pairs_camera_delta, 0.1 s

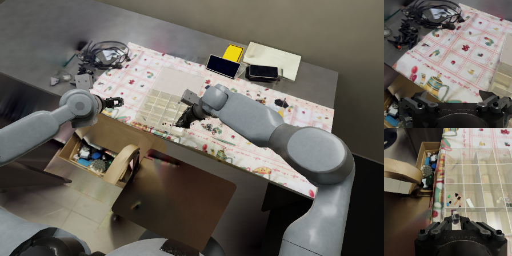R -64 -17 925, -49 24 84, 32 -84 43, 17. L -342 -102 877, -9 -14 99, 99 -14 7, 101. Camera 879, 0 -45 -89

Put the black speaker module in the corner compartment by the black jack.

R: position x=+0 y=+3 z=+8 rotation rx=+0.1 ry=-0.1 rz=-0.9 grip=-5 | L: grip=+1
